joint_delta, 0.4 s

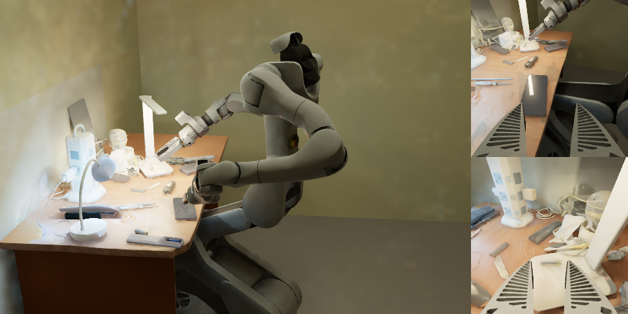R joints -78 -43 -12 -112 30 -47 26, 347 -128 82, 60 55 -58, 68 -73 0, 64. L joints 160 14 -39 -145 -12 5 -59, -54 198 92, 50 -64 -58, -79 -61 0, 93. Base. Camera -890 1518 818, 44 -83 -34, -88 -47 0

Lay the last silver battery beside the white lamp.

R533515460556479531511506 L500500500500500500500501
